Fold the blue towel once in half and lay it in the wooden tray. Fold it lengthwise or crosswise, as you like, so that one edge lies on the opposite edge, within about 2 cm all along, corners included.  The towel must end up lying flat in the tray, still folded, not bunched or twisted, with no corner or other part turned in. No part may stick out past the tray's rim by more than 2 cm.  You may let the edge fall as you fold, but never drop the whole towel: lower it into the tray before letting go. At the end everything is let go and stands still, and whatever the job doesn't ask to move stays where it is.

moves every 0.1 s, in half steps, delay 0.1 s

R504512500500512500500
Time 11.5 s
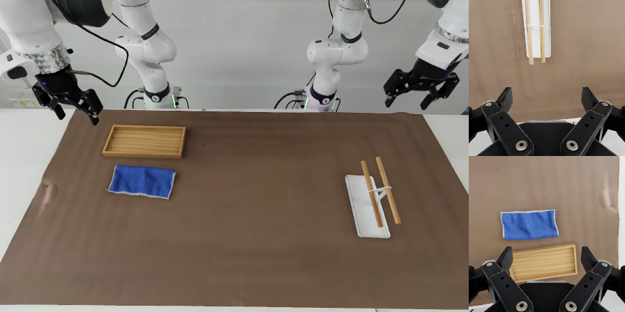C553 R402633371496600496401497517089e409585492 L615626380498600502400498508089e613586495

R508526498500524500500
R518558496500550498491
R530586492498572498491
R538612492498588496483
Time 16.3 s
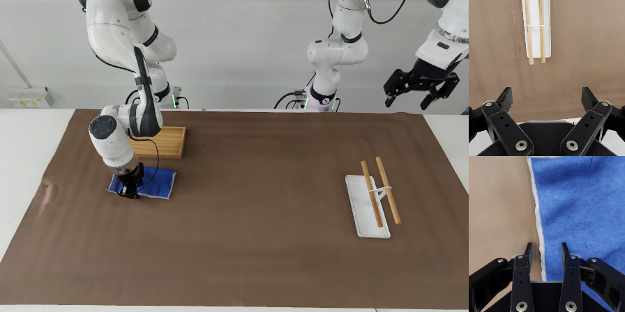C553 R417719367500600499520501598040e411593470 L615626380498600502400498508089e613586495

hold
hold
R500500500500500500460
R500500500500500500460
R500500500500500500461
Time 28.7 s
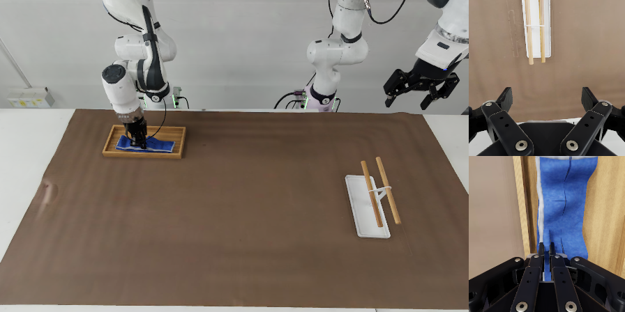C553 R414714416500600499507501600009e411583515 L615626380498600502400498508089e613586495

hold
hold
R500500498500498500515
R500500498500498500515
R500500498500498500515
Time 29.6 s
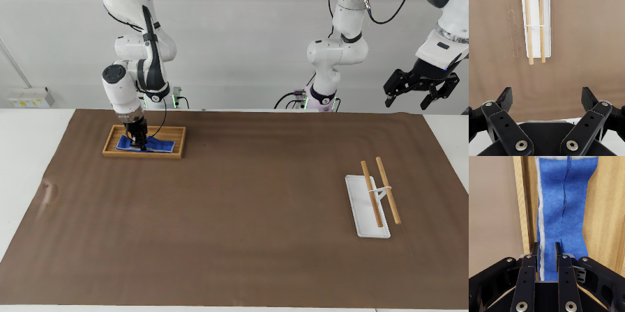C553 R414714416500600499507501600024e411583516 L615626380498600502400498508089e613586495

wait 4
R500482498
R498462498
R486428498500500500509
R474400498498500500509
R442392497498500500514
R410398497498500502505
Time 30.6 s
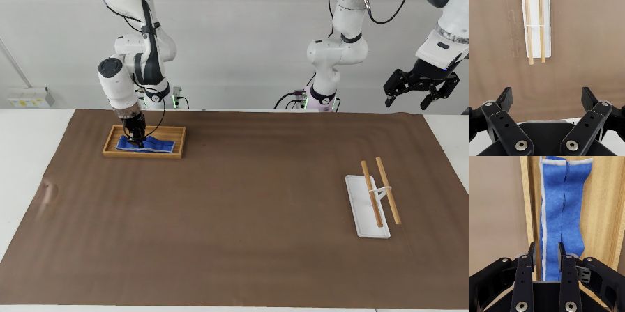C553 R413705415500600500507500600032e411583520 L615626380498600502400498508089e613586495

R382422497498498502509
R368442495
R378464497502498506507
R394476497504498508500
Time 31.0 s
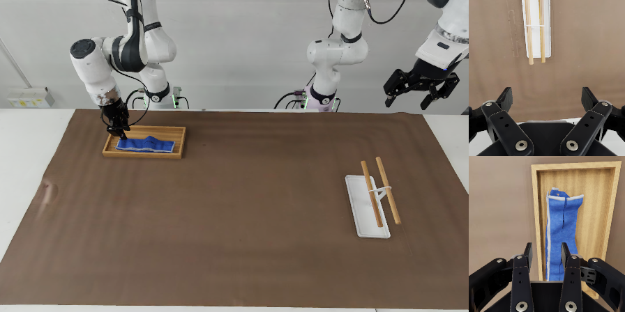C553 R400692414503600498506502600042e411585527 L615626380498600502400498508089e613586495

R428488497504498508500
R452496498504498508500
R466502498504498508500
R470506500506498508500
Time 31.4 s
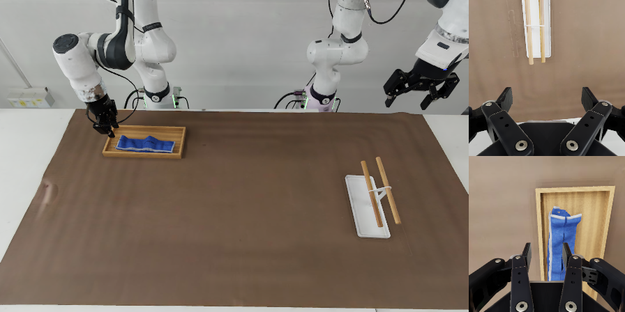C553 R393689414503600497506503600044e410585527 L615626380498600502400498508089e613586495

R470506500506500508500
R474506498504500506500
R482506496
R490504496
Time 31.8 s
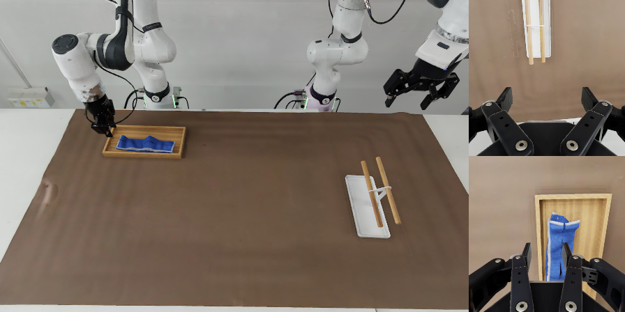C553 R390690414500600499505501600044e410584527 L615626380498600502400498508089e613586495

R496502496
hold
hold
hold
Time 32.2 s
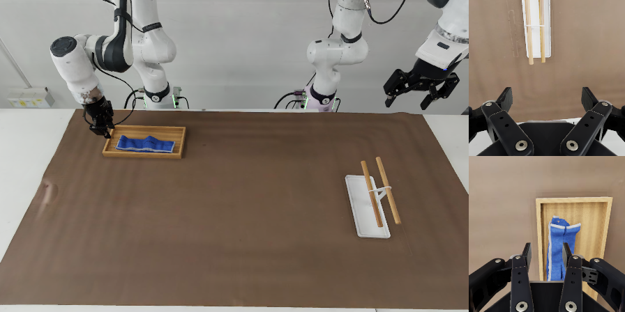C553 R389690414500600500505500600044e410584525 L615626380498600502400498508089e613586495

hold
hold
hold
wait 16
R502502504
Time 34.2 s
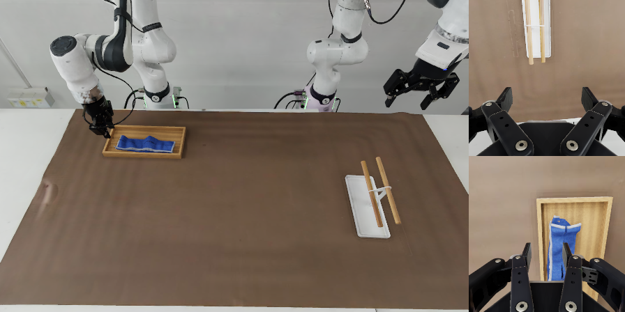C553 R389690413500600499506501600044e410584525 L615626380498600502400498508089e613586495

R502504504
R502504502
hold
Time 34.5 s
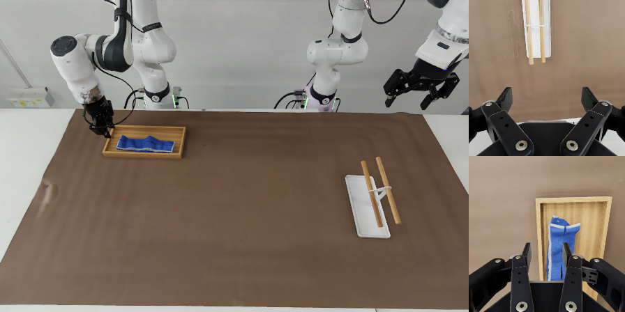C553 R389690414500600499506501600044e410584525 L615626380498600502400498508089e613586495

done
